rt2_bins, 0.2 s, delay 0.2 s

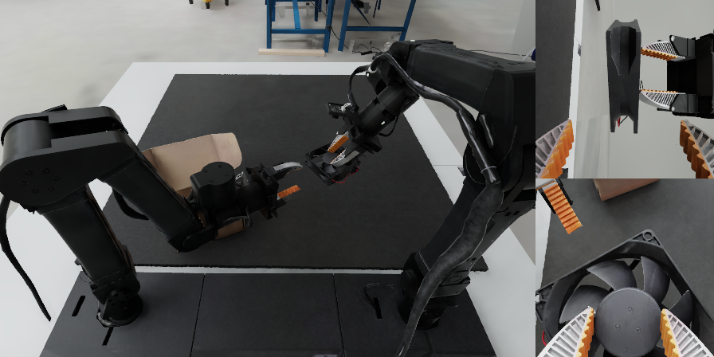R 278 -145 208, -2 57 -82, 100 2 -1, 42. L 219 -54 188, 54 -84 -3, 2 -2 100, 61. Camera -214 -10 626, 70 2 -71, 2 -100 -1

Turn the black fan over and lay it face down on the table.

0 128 128 128 128 128 128 255 135 119 128 128 128 128 85
